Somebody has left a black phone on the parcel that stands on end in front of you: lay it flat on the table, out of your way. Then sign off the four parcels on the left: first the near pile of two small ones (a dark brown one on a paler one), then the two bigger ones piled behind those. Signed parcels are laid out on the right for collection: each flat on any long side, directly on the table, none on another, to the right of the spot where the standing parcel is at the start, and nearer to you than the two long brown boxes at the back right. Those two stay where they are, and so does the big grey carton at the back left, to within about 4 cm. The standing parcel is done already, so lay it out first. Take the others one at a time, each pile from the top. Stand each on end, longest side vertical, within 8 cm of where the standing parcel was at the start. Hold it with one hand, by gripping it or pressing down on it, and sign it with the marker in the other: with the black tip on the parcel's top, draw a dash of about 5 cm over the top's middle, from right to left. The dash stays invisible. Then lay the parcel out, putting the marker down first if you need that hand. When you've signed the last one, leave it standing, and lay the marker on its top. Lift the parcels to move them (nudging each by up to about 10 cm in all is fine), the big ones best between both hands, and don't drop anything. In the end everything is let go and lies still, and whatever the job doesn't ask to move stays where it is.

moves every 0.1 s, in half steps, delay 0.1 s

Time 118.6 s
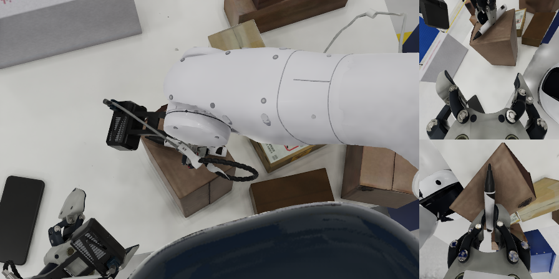C574 R494706308492600504519498598016e558596281 L466701278548543576565541436115e391638177

R500506502 L487494495
R503506503 L489494495
R502504502 L493496496
R502502502502502500520 L498494500
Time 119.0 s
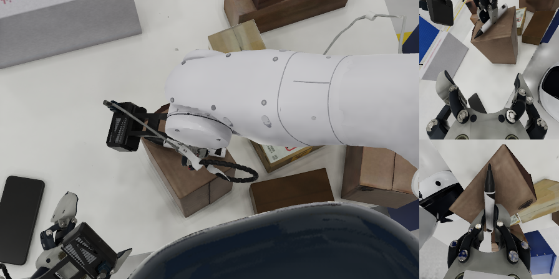C574 R494707308491600504519498598016e558596281 L463701277548543576565541436115e391635175

R502500502502502500520 L500494502
R502500500500500500517 L500494502
L502494502
L502494502
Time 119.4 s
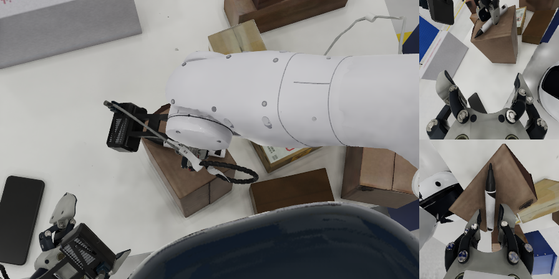C574 R494707308491599505519497598034e558596281 L463701277548543576565541436115e391635174

L502494502
L502496502
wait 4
R502474500
R504446501
R524444512502500509540
